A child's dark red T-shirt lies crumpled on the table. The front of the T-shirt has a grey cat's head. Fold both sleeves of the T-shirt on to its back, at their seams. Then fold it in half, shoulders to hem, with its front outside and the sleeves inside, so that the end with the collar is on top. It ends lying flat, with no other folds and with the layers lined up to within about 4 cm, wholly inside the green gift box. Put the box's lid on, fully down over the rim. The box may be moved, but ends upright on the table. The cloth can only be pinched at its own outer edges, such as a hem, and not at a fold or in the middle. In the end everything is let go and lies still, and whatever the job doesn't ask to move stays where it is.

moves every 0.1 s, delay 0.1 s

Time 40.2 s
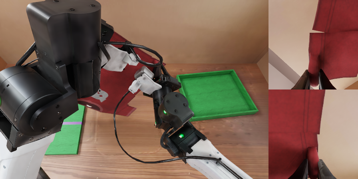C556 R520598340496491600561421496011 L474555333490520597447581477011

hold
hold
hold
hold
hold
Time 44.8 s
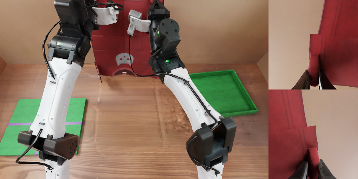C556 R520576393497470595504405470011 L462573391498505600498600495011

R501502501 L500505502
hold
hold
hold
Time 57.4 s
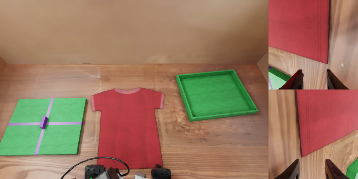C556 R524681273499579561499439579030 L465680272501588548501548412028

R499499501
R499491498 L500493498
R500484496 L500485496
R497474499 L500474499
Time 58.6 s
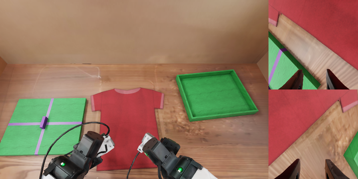C556 R531672299507578563551444565030 L456673297495584554553548430028

R500503570496526527500 L488499570503468476500
R500502571497528529500 L487499571504466475500
R501501573498530531500 L486499572505464474500
R501500574500532531500 L485498573505463474500
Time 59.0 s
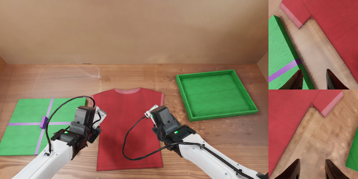C556 R535674323509581558580460544030 L451675320492583555583536457028

R502501575500533532500 L484498574506462474500
R502501571500531530500 L484498571506463475500
R503501566500530529500 L484499567506464476500
R500501549500523524500 L488499552505472480500
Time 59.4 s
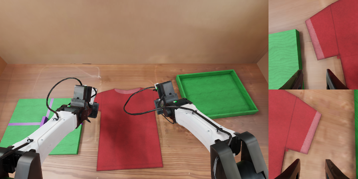C556 R538674348508582556598483512030 L446675344489582556598517494028

R498501536500518519500 L491500537503479484500
R497501519499510513500 L496500520501487489500
R496501511500505510500 L498500512501493493500
R497501505500502507500 L499500508500497496500
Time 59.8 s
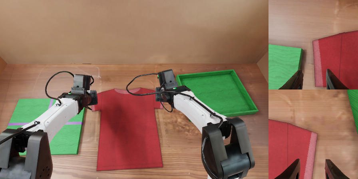C556 R538675359506583556600497494030 L444675355488582556599504515028

R498501504500501505500 L499501507500499497500
R498501504500500504500 L499500507
R498501504500500504500 L499501506
R498501504500500503500 L498501505
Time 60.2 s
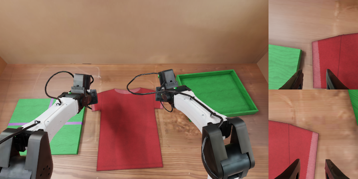C556 R538675359505583555600499492030 L444675355489582556599502517028

R498500504 L499501503
R499499503
hold
hold
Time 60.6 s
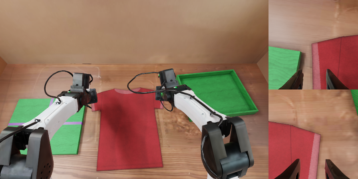C556 R537675360503583555600502492030 L444675356490582556599500517028

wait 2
R500505499 L500505499
R500511498500501500500 L500511499
R501526494499503500500 L501524497
R503541489497504499500 L501537493499499500500
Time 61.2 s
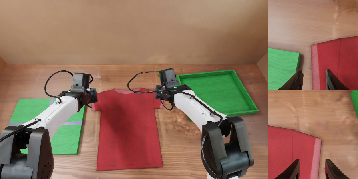C556 R537674363502581559600504492030 L444676359490580559599499517028

R504553483494505498500 L501549486496499501500
R504556481494506497500 L502553484495499501500
R505544483495506497500 L502543486496499500500
R505534484496505497500 L502533487496499501500
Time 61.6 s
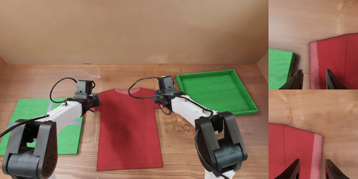C556 R538687361503582557599505488030 L444688357490581558598499518028

R503521487497503497500 L501519489
R502513488497502497500 L500512490
R502510488497501497500 L500509491
R501510489498501496500 L500508491
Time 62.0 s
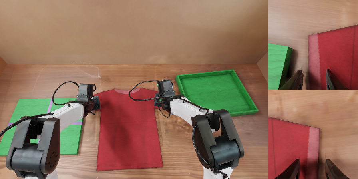C556 R538691360504582556599505484030 L444692357490582557598499518028

R501510489498500496500 L500508491
R501510488497500496500 L500508491
R500508490498500497500 L500506493
R500505493 L501503496
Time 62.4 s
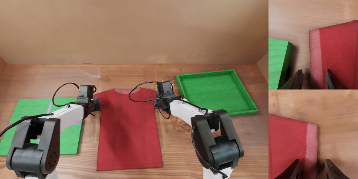C556 R539692359506583556599503484030 L444694355490583556598500518028

R500505494 L501501498
R500505494 L501501498
R500505494 L501501498
R500504494 L501501498
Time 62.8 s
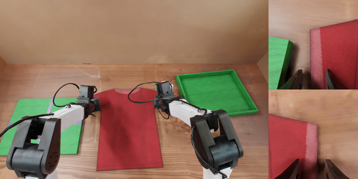C556 R539692359508582557599502483030 L444694355489582556598501519028

R500504494 L501501498
R499505494 L501501498
R499504494 L501501498
R499504494 L501501498
R499504494
R499504495
R499505494
R499500494 L501498499
R499495494 L501495499
R499495495 L501495499
R499495497 L501495499
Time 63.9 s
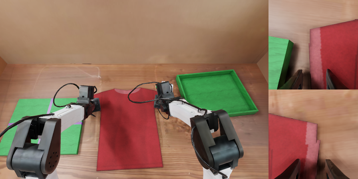C556 R539692359508582556599502483030 L444694355488582556598501519028

R498495498 L501494500
R498495498 L501495500
R498495498 L501494500
R498495498 L501494500
R498495499 L501495500
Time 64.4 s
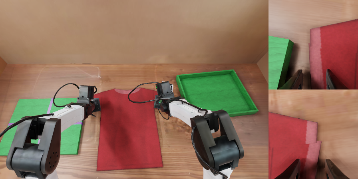C556 R539692358509583555599501483030 L444694355488582555598501519028

R497495501 L501495502
R498495502 L501495502
R498496502 L501496502
R498496502 L501496503
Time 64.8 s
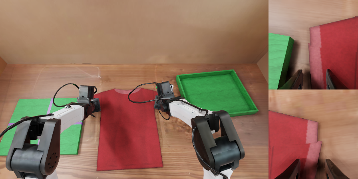C556 R539692357509583554599501483030 L444694354488583554598501519028

R498496502 L500496503
R498496502 L500496503
R499496502 L500496503
R499496502 L500496503
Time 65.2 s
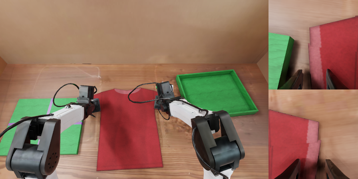C556 R539692357508584554599501483030 L444694354488583554598501519028

R500496502 L500496503
R500496502 L500497503
R500497502 L500497503
R500497502 L500497503
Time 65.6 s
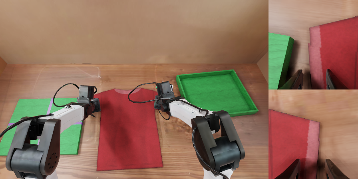C556 R539692357507584554599502484030 L444694354488583554598501519028

R501497502 L500497502
R501497502 L500497502
R501497502 L500497502
R502498502 L500498502
R502499502 L500498502
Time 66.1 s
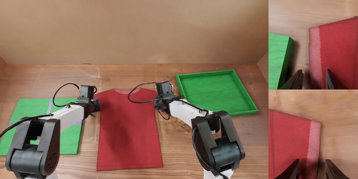C556 R538692357507584554599502484030 L444693354489583555598501519028

R502499502 L500498502
R501499502500500500470 L500499502501500500471
R501499502500501500470 L500498502501500500471
R501499502500501500490 L500498501501500500489
R501499502500501500489 L500499501501500500489
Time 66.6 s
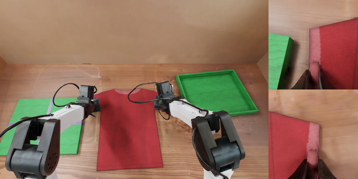C556 R538692357507584554599502484012 L444693354489583555598501519011

R501499502500501500489 L500499501501500500489
R501498502
R501498503
R501498503
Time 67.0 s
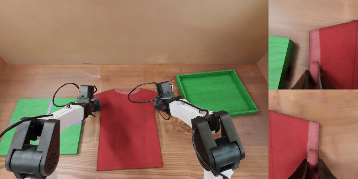C556 R538692357507584554599502484011 L444693354489582556598501519011

R501499502
hold
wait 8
L500496499499500506490
L501491499498499512490
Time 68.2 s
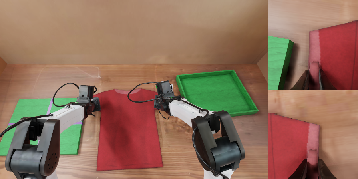C556 R538691357507584554599502484011 L444693354489582556598501519011

L504481500498499524490
L505470505499499533490
L507464510501499535490
L509466510501499534490
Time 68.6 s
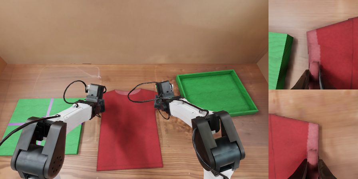C556 R539691357508584554599501483011 L448689352472580552596522517011

R498501500 L511475508500498533490
L511484507499496533490
L513496505498496533490
L515500505499495533490
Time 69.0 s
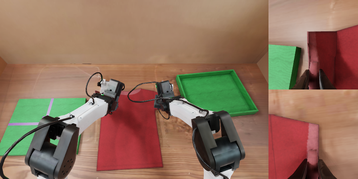C556 R539691357508583555599501483011 L455679354451569554586550514011

L516503505500495532490
L517505507502495531490
L515509507503496528490
L513511507504496525490
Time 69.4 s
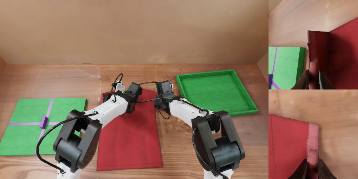C556 R539691357508583555599502484011 L463680354433554551567573511011

L505508505505497518490
L500505506506497511490
L496502504505498507490
L496504504503498506490
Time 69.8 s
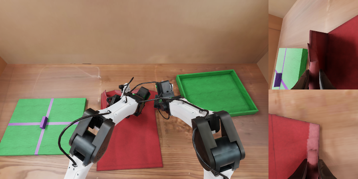C556 R538691357507584554599502484011 L466681355425543551556582514011

L496507502501498505490
L497508502500499505490
L497508502500499504490
L498506501
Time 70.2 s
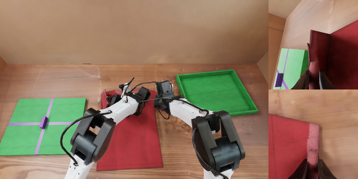C556 R538691357507584555599502484011 L466681355424539551554583516011

L498502501
hold
hold
hold
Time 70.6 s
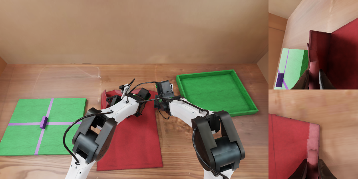C556 R538691357507584555599502484011 L465682356423538551552584516011

hold
hold
L500500500500500500517
L500500500500500500517
L501500500500500500513
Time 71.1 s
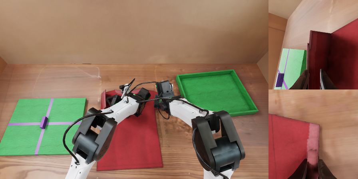C556 R538691357507584555599502484011 L465682356423538551552584516026

hold
hold
hold
hold
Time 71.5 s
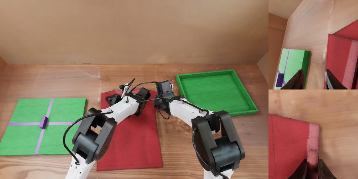C556 R538691357507584555599502484011 L465682356423538551552584517026

hold
L503494497500500495500
L507486495500500490500
R499495500500500493490 L505480498497503485500
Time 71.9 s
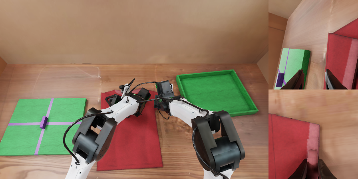C556 R538691357507584554599502484011 L465682355423538551552584516026

R498489500501500487490 L503471502495506480500
R495480501502500475490 L493465509482514478500
R492473501503500466490 L482467514470522479500
R489471502504500464490 L473477518460529480500
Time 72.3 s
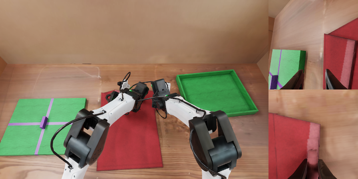C556 R536687356521583552598485485011 L464676357435559549568574501026

R489471503504500465490 L475484520456534479500
R488474503504501467490 L482486523462541477500
R486476504505501468490 L488494527470546475500
R482481503506502468490 L488512523479554477500
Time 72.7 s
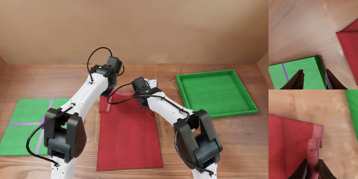C556 R530682357542575551590458488011 L451668364457583536574555462026

R480485503507502469490 L489521522488560476500
R478490503508502470490 L489519520494562475500
R478494503509502471490 L491516515497563476500
R480498504510502474490 L500511516501554478500
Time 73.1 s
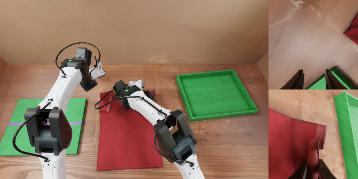C556 R520681356565557550569428492011 L437673373497593536553532421026

R481500505511501478490 L509506513503545481500
R489496506511501486490 L516499509505532485500
R494492506511500494490 L521493507506522489500
R498487505510500497490 L518491503505514492500
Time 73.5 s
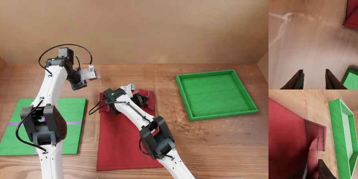C556 R516684357574545551556418491011 L435676375518593532531525408026

R500486503507500497490 L514492502503509494500
R499488503506499497490 L511495501502507495500
R499490503505499497490 L510495502503505495500
R500492501503499497490 L509498501502504495500
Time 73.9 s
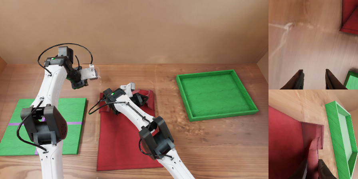C556 R516682358574541552555418487011 L437675376523592532525527407026

R499494500 L506499500501502497500
R499496499 L504501497
R499498499 L502501497
L500499498
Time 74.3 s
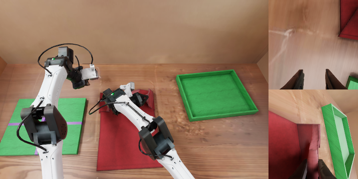C556 R516681358575538554553417485011 L438675376527591532524526406026

R499497500 L500494501
R500497500 L499493501
R500496500 L499493501
R500496500 L500493501
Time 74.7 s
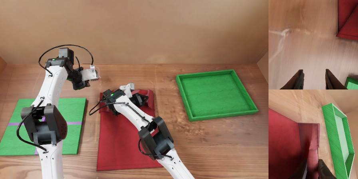C556 R516683357575538554553416486011 L439676375527591532524525406026

R499494501 L500493501
R499494501 L499494501
R499495501 L499494501
R499496501 L499494501
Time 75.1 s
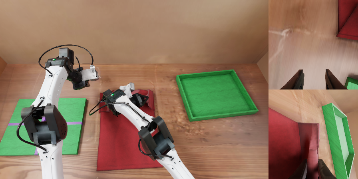C556 R516682358575538554553416486011 L439676375527591532524525406026

R499497501 L500494501
L500494501
L500496501
hold
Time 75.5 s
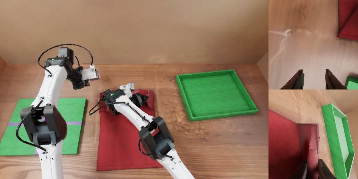C556 R516681358575538554553417485011 L439675376527591532524526407026

hold
hold
hold
hold
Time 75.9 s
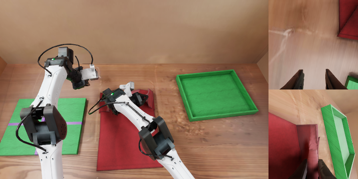C556 R516681358575538554554417484011 L438675376527591533524527407026

R500502499
R500502499499500500518
R500502499499500500518
R500502499499500500513
R500502499
hold
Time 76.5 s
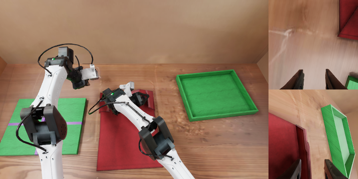C556 R516681358575539554554417484028 L438674376527591533524527407026

hold
hold
hold
R498495498500500504500
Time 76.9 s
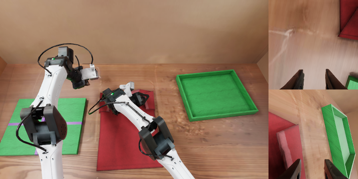C556 R516681358575539554554417485028 L438674376527591533524527407026

R495489496500500508500
R494484499499498511500 L501501499
R493481504499496513500 L502501499
R497487507493489509500 L507502499499501499500
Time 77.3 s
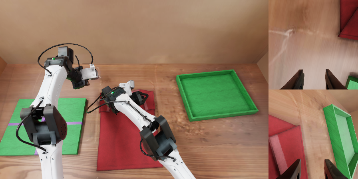C556 R514677358570544555562423483028 L439674376527590533524527407026

R501495507488482505500 L511503499
R505502506481473500500 L516503499
R510506507478468496500 L519504499498500499500
R512508511475462495500 L522505499
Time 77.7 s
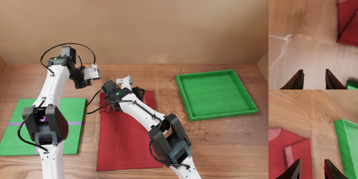C556 R510672362552554567574433497028 L442674376527590533523527406026

R510511513474458495500 L523506499
R506513515474453496500 L524507499497499500500
R502514517475449499500 L524508499497499500500
R499514517476447501500 L524509499496499500500
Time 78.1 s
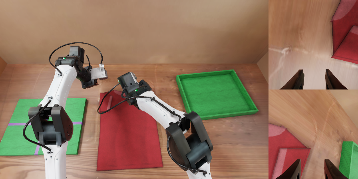C556 R514672367526568568568437538028 L451674376528590532522526406026

R496512518477446504500 L523512499496499499500
R491506519480447506500 L522516500496499499500
R486509522482449508500 L521524498494499500500
R487524514484457506500 L516525499494498500500
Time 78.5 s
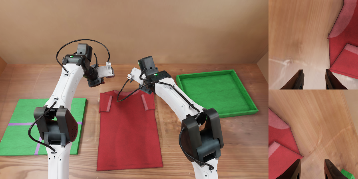C556 R517668374494583556543452577028 L460670376529590533522527406026

R488531509487465506500 L512528498493498500500
R490528503491477505500 L505529498493498500500
R492520503496486505500 L500529498493499501500
R496518501497492503500 L498528498494499501500
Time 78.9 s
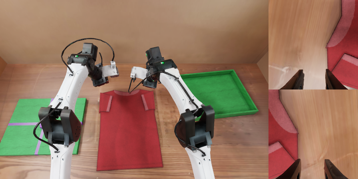C556 R515670377476588541519463591028 L464670376530590532523526406026

R499519501497495502500 L499527498495500501500
R501520502497497502500 L499527498495500501500
R502521501496498502500 L499527497494500501500
R503519502496499501500 L499527497494500501500
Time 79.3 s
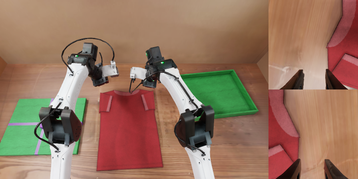C556 R514671377472588539515464592028 L464670376529590532523526406026

R503514502 L499521497495500501500
R501506501 L499508498
L499498499
R500498499 L500496500
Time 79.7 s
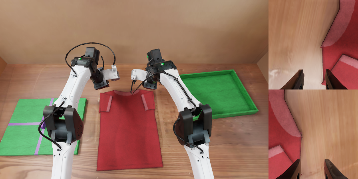C556 R515675378471588537515466593028 L464678375528592527523521405026

L500496500
L500496501
L500496501
L500496502
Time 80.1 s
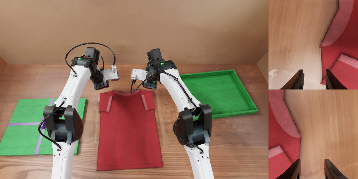C556 R515675377471588537515466593028 L464678375528592527523520405026

L500496502
L500496502
L500498501
hold
